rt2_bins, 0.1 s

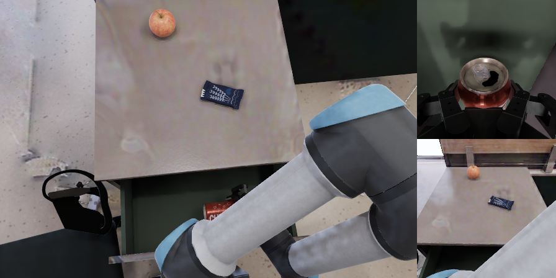R 245 -70 -188, 3 49 -87, -100 6 -1, 63. Camera 154 18 889, 30 -5 -95, -16 -99 0

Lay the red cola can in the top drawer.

0 128 128 126 128 128 128 66
